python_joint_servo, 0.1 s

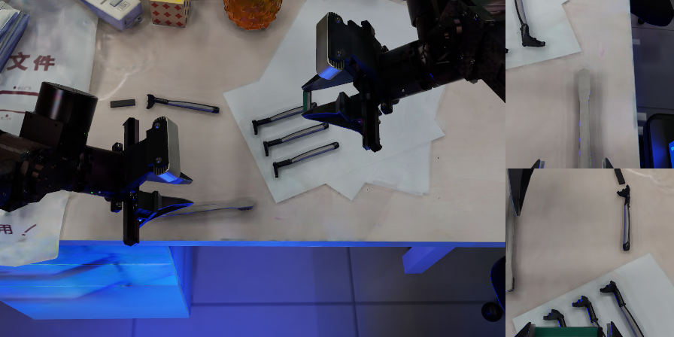R joints 10 103 83 -50 -48 -67, 365 -111 148, 7 77 -64, 100 -8 1, 37. L joints -20 95 46 -6 47 50, 282 56 57, 7 -82 -57, -100 -9 0, 28. Camera -1 -1 697, 44 -5 -89, -1 -100 5
right.servo_j([0.166, 1.799, 1.442, -0.868, -0.836, -1.177])
right.gripper.move(0.037)
left.servo_j([-0.353, 1.660, 0.799, -0.109, 0.828, 0.870])
left.gripper.move(0.028)

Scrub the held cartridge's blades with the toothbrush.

right.servo_j([0.168, 1.795, 1.439, -0.883, -0.838, -1.180])
right.gripper.move(0.000)
left.servo_j([-0.358, 1.660, 0.795, -0.106, 0.829, 0.870])
left.gripper.move(0.029)
